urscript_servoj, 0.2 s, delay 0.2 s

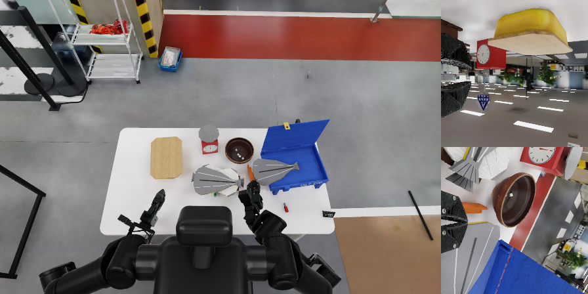R joints 16 -42 26 -136 -23 41 -46, 419 -228 122, 91 -12 -41, 8 -89 44, 0. L joints 34 62 -30 -121 129 -25 -38, 355 218 145, 93 -37 0, 0 0 100, 20. Camera -88 -32 1374, 49 -2 -87, 0 -100 2
servoj([0.2732, -0.7315, 0.4579, -2.3654, -0.4099, 0.7151, -0.8107]) # right
rq_move(255) # right
servoj([0.5903, 1.0784, -0.5166, -2.1205, 2.2496, -0.4409, -0.6556]) # left
rq_move(202) # left

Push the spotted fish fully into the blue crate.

servoj([0.2010, -0.4425, 0.3805, -2.3342, -0.5477, 0.8098, -0.9509]) # right
rq_move(199) # left
